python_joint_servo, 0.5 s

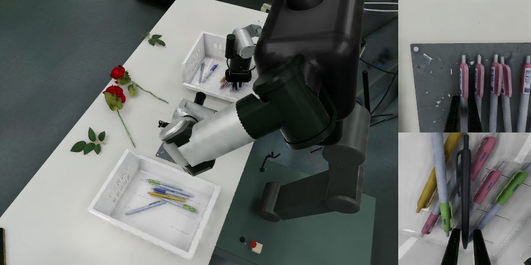R joints -8 -47 26 -103 -35 70 14, 191 -300 33, -1 0 -100, -95 -31 1, 18. L joints -63 31 -87 -82 35 59 4, 299 78 21, 21 0 -98, -3 -100 0, 10. Camera 38 609 1007, 19 -52 -84, -94 -35 0
right.servo_j([-0.138, -0.826, 0.449, -1.798, -0.605, 1.216, 0.243])
right.gripper.move(0.018)
left.servo_j([-1.106, 0.540, -1.512, -1.429, 0.603, 1.022, 0.078])
left.gripper.move(0.010)

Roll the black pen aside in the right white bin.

right.servo_j([-0.142, -0.822, 0.453, -1.793, -0.604, 1.213, 0.239])
right.gripper.move(0.000)
left.servo_j([-1.101, 0.538, -1.514, -1.428, 0.597, 1.020, 0.075])
left.gripper.move(0.025)
